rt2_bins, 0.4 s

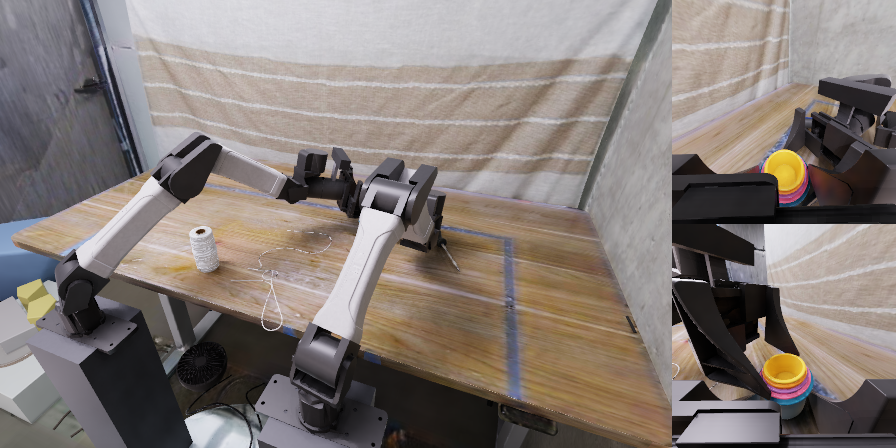R 547 -181 13, 43 90 -7, 90 -44 -3, 74. L 552 -162 56, 54 -81 -21, -83 -55 0, 74. Camera -293 -387 539, 80 30 -53, 35 -94 0

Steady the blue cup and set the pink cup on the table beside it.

0 128 128 128 128 128 128 61 128 128 128 128 129 128 57
